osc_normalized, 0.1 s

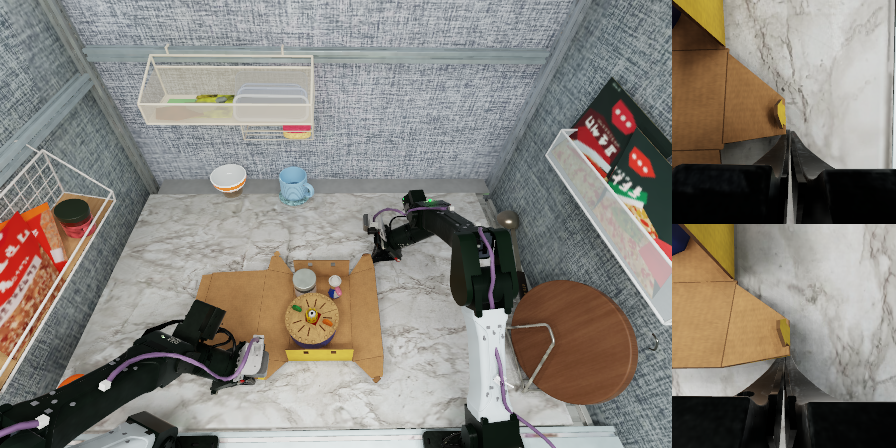R 463 -143 24, 1 78 -62, 100 -2 -1, 0. L 135 156 26, -4 -70 -72, -100 3 3, 0. Camera -76 -17 806, 65 -2 -76, -2 -100 1

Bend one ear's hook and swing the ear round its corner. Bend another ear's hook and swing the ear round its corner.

[0.011, 0.015, 0.031, 0.000, 0.000, 0.000, 1.00, -0.005, -0.019, 0.021, 0.000, 0.000, 0.000, 1.00]
